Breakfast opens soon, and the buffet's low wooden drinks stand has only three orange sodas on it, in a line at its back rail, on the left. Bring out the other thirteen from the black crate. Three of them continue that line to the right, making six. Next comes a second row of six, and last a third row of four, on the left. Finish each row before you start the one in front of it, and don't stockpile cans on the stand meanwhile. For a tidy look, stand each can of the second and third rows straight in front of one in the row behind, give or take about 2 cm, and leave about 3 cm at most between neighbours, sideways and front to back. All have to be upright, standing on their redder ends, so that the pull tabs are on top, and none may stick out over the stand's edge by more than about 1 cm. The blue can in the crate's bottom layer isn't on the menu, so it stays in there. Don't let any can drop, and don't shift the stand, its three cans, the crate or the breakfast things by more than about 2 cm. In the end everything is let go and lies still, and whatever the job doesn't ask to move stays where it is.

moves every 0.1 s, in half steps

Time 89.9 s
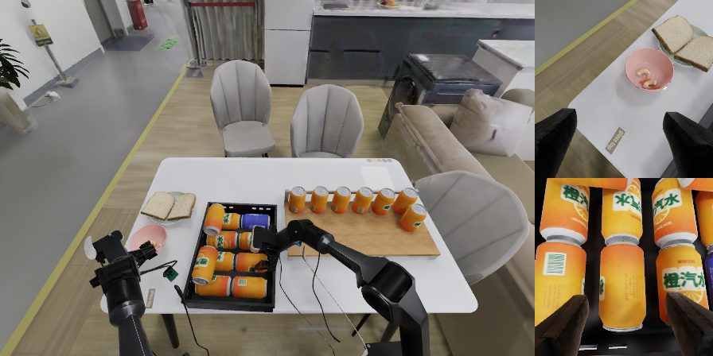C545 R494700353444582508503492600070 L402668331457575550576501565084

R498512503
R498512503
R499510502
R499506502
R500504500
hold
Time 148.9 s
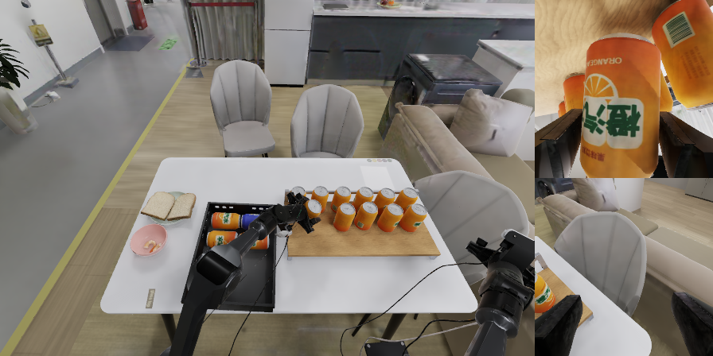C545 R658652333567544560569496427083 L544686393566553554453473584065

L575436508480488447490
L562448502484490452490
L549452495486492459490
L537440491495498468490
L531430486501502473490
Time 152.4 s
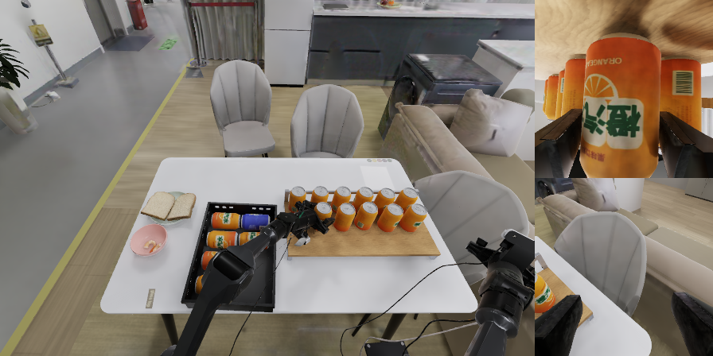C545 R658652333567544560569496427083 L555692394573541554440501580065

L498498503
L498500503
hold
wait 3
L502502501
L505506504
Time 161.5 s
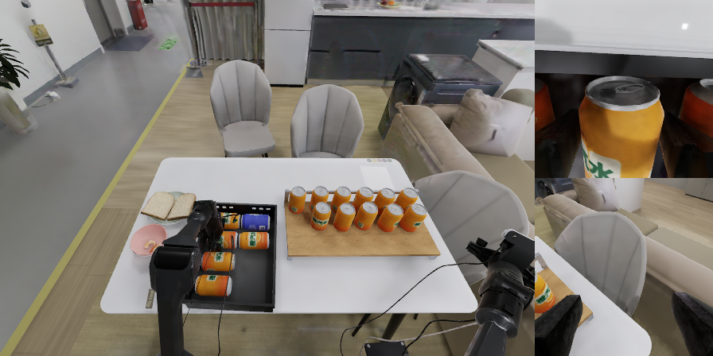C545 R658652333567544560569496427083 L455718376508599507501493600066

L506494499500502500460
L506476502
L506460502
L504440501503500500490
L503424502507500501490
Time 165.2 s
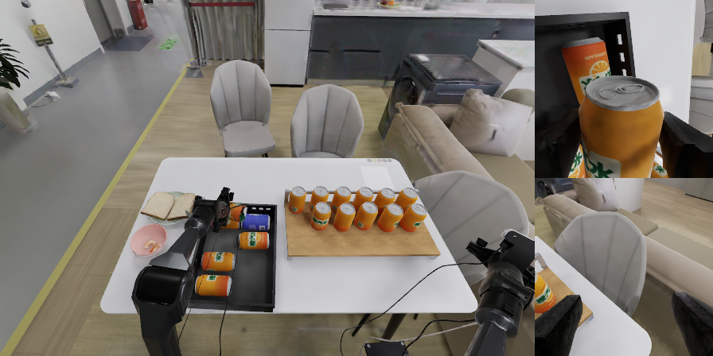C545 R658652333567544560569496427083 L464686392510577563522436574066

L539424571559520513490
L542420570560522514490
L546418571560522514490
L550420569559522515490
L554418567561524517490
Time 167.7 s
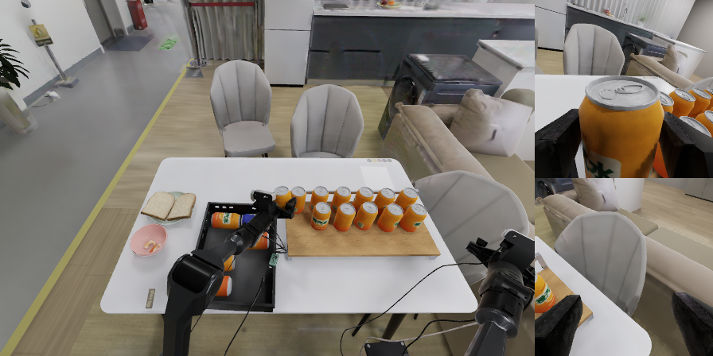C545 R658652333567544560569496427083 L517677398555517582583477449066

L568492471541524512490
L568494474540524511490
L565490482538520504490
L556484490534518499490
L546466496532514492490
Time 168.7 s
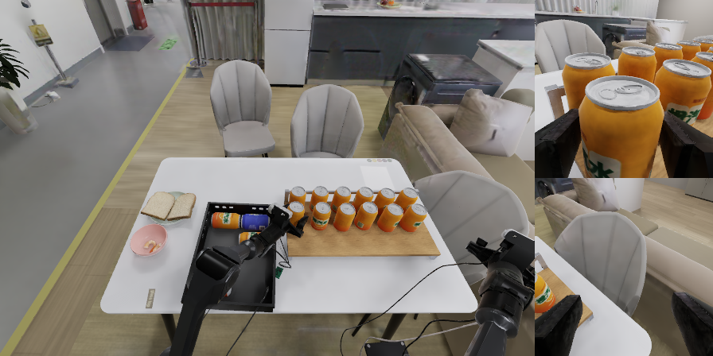C545 R658652333567544560569496427083 L530693396564518575576498435066

L520454498521506483490
L518460496518504483490
L515466497517504485490
L515470497517504485490
L515470497514504485490
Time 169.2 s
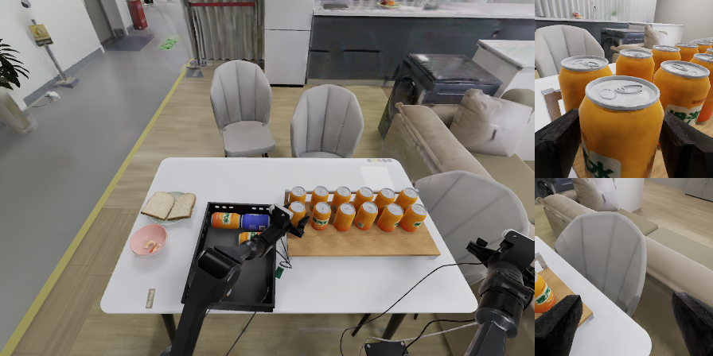C545 R658652333567544560569496427083 L531693396565515575575499434066

L514470495514504485490
L512470494513502487490
L512470494513502487490
L512470494513504487490
L512470494513504487490
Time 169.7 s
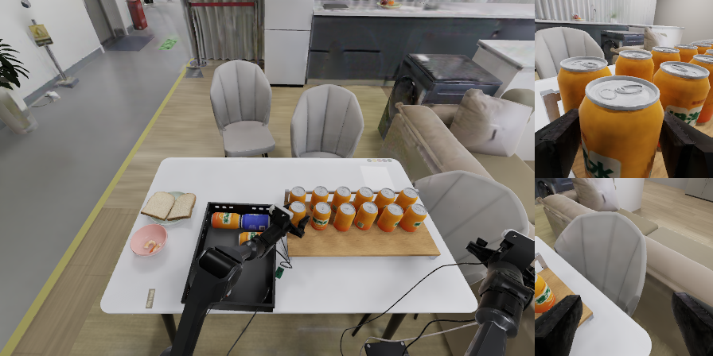C545 R658652333567544560569496427083 L531693396565513575575499434066

L511470496511504489490
L508472496510502490490
L508472496509502492490
L504474498508502493490
L500476500506500495490
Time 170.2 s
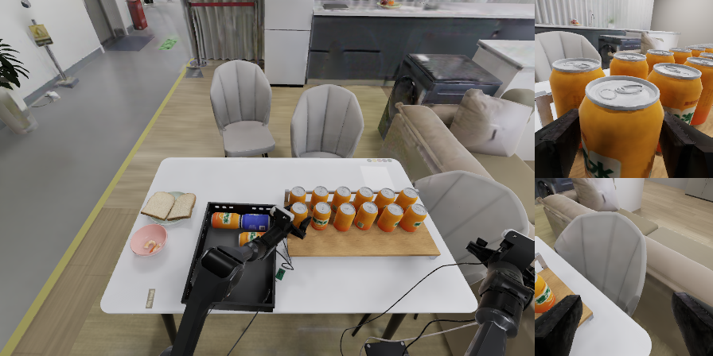C545 R658652333567544560569496427083 L533693396567510574574499433066

L498476503505500496490
L496480502
L496482502
L496484502
L496486502
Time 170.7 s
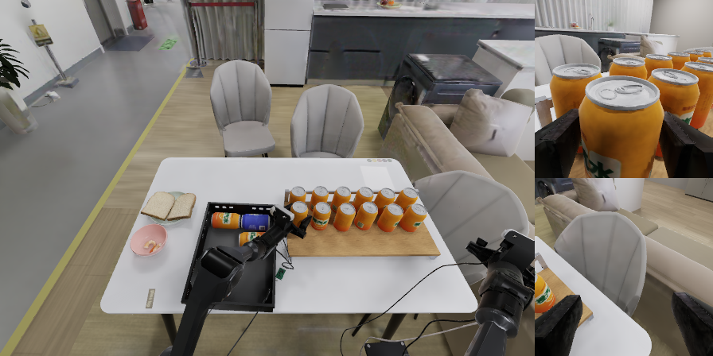C545 R658652333567544560569496427083 L533691396567508574574499433066

L499492502
hold
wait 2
L502510501
L505520504
L505524504
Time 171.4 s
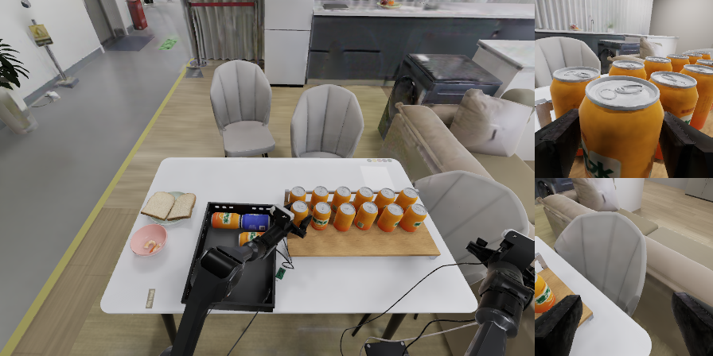C545 R658652333567544560569496427083 L533691396567507574574499433066

L503526502
L502520504500498500519
L502510504501498498519
L500508503500498500514
L499528502494498505500
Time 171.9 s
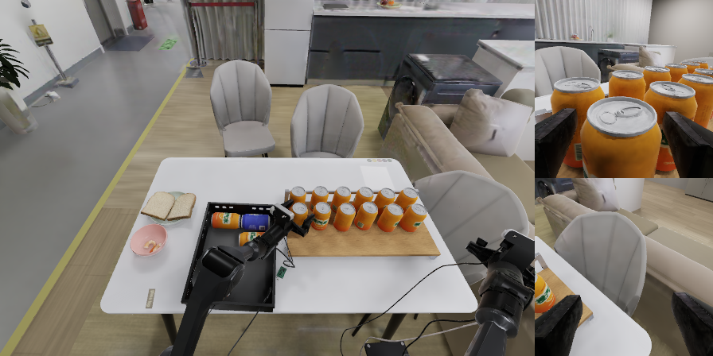C545 R658652333567544560569496427083 L533688396567501574574499433083

L498542499489498507500
L497546500488498509500
L498544499489498507500
L483532482489500507500
L467514464492500507500
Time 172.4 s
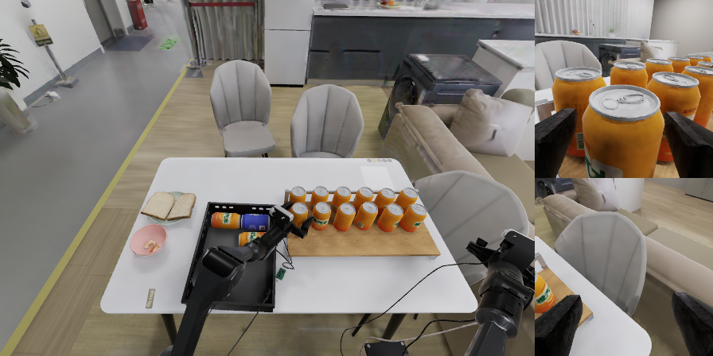C545 R658652333567544560569496427083 L532692395567506574575498433083

L451500452495500506500
L445484447
L436482448502498507500
L434488449503498510500
L432496455499494517500
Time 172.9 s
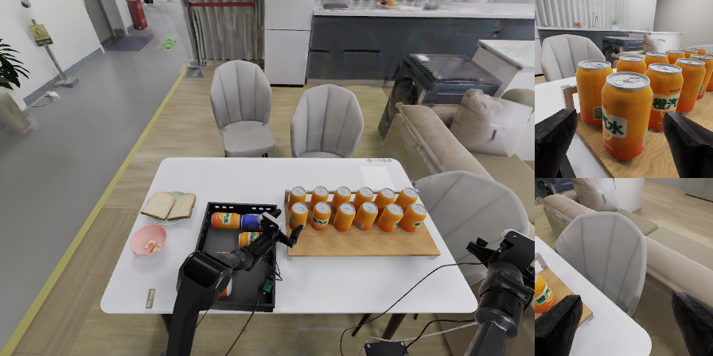C545 R658652333567544560569496427083 L520689384564510576576501435083

L427502461496492525500
L427508476493490535500
L425518490490486543500
L428524502489486547495
L429530510486486550495
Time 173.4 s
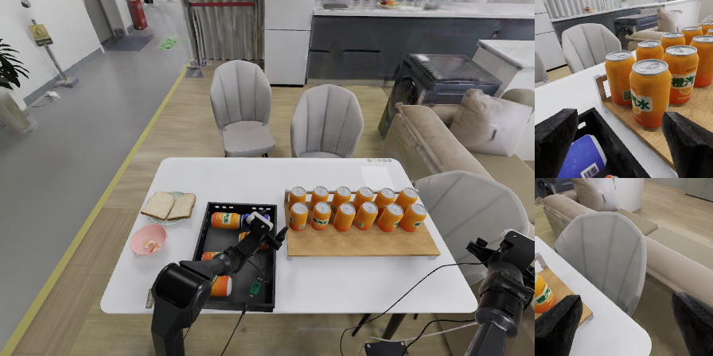C545 R658652333567544560569496427083 L506686381554526580578519441080

L430530519485486549500
L429528526483486548500
L430520532483488548500
L430518535483488548500
L430518532483490548500
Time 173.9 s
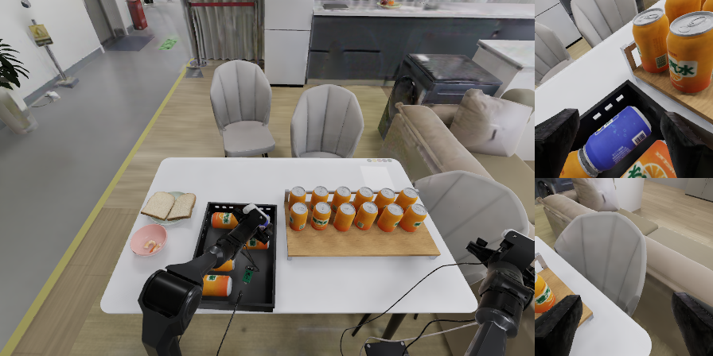C545 R658652333567544560569496427083 L493687386535547581573540445078

L430518529482494549500
L430518525478498548500
L428516520476500547500
L431520515473504548500
L431526510472506546500
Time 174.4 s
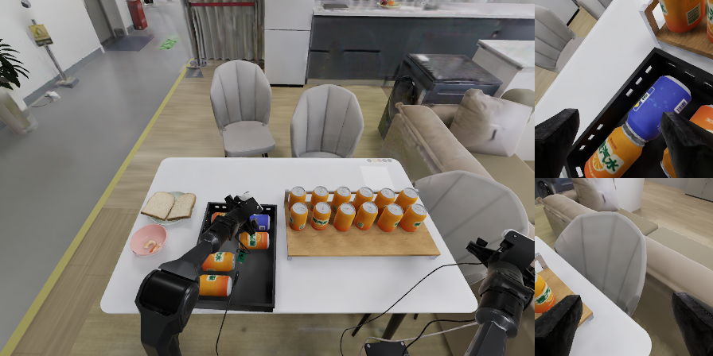C545 R658652333567544560569496427083 L481685392518564575557555439078

L435536508469508544500
L438542508464512543500
L442548506463516542500
L445552503461518538500
L449556501460520535500
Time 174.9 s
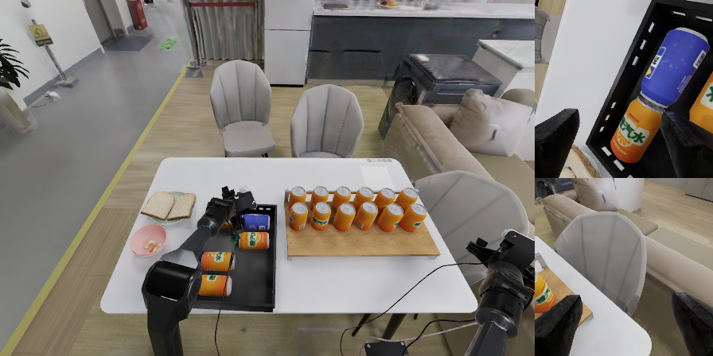C545 R658652333567544560569496427083 L471688395507579561534556424078

L450558499459522534500
L455560496460524529500
L459560491460524525500
L467552487467518517500
L469548484469514514500
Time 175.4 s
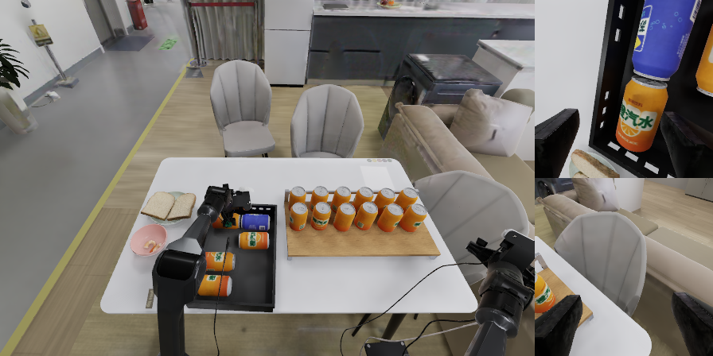C545 R658652333567544560569496427083 L465694398503589546512545412078

L473544482471512511500
L476542482471512511500
L478538480474508508500
L477538477474508508500
L478538476474508508500
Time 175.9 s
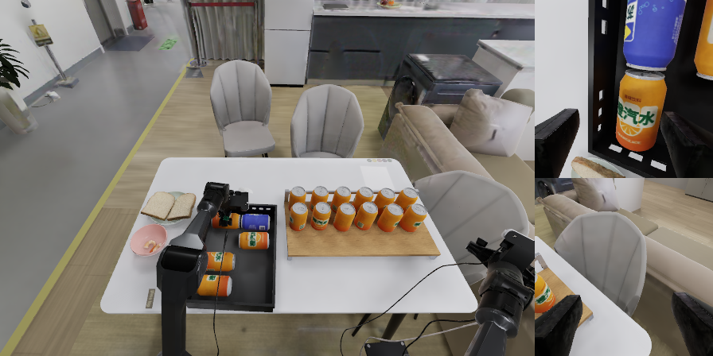C545 R658652333567544560569496427083 L463697399503592538502538408078

L478538476474508508500
L481532475478504506500
L482526474482500504500
L485524473483498502500
L487522475483498502500
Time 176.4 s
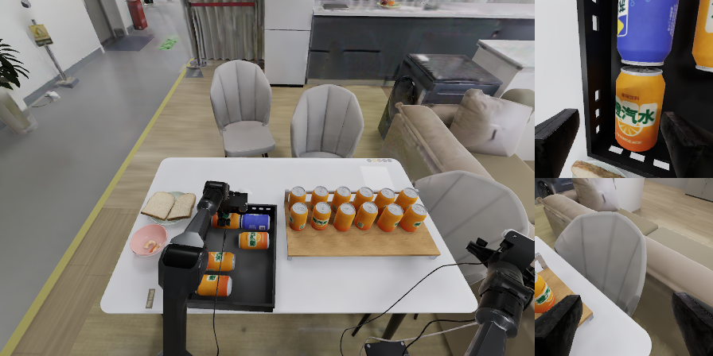C545 R658652333567544560569496427083 L462699399503594535497535406078

L488522473483496502500
L488522473483496502500
L488520476486496502500
L489514484490498503500
L495510491494498501500
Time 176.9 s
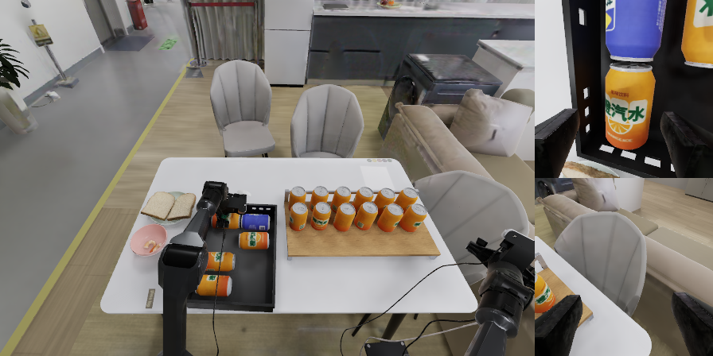C545 R658652333567544560569496427083 L461701396502595530498530405078

L498508493
L498504496
L498504496
hold
hold
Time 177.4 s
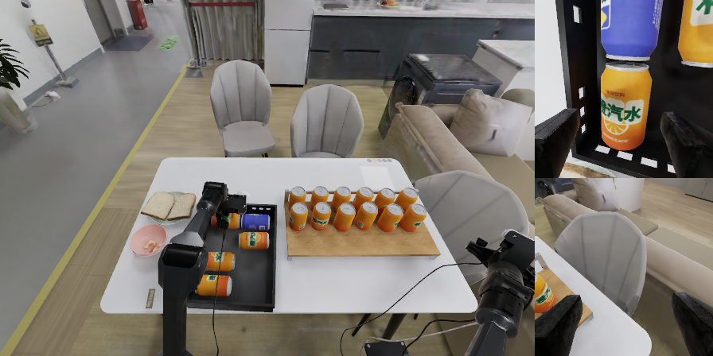C545 R658652333567544560569496427083 L461701396502596528498528404078

hold
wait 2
L499518502497500500500
L499538504493502499500
L499552507491502498500
L500554510491502498500
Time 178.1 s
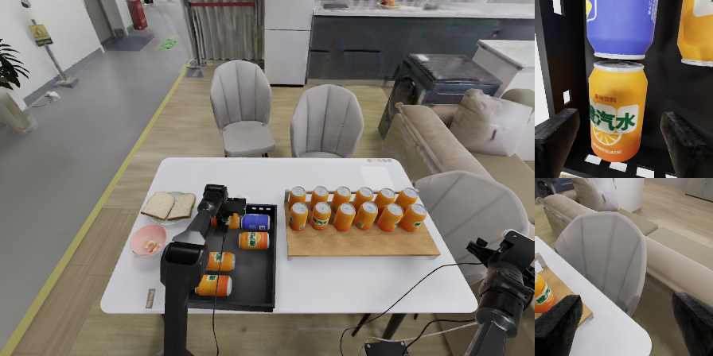C545 R658652333567544560569496427083 L460708395501597523498523403078

L505540514
L508528516498502499500
L508518516
L507518513500502497500
L509514512
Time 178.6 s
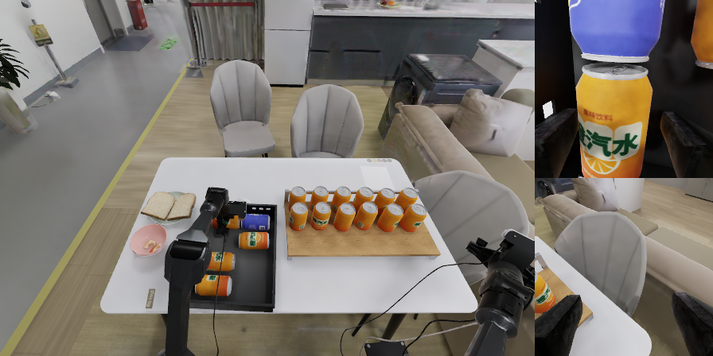C545 R658652333567544560569496427083 L460715397501598520499520402078

L507512511
L508506509
L507502508501502498500
L507498508501502498495
L507496508501502498495
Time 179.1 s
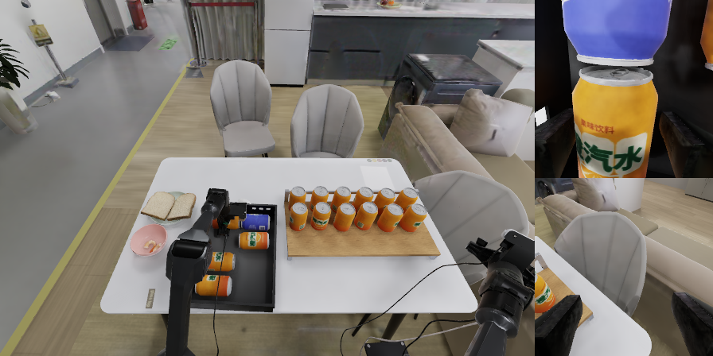C545 R658652333567544560569496427083 L460718397501598520499520402075

L506494505
L508494503
L506492502
L506494502
L504496501501502498460
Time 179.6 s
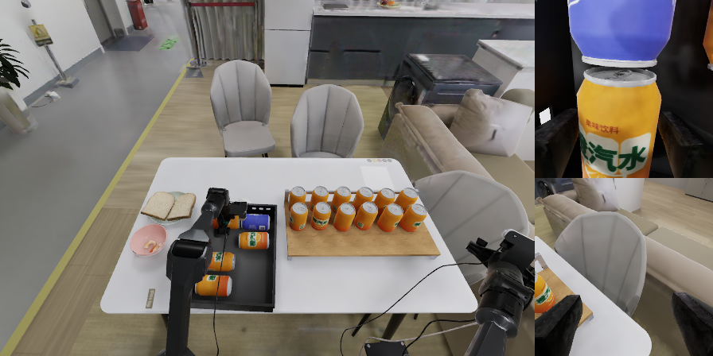C545 R658652333567544560569496427083 L460717398502598520498520402070

L504498501500502500460
L503500500500502500460
L503500500500500500460
L501500498500500500460
L501482498
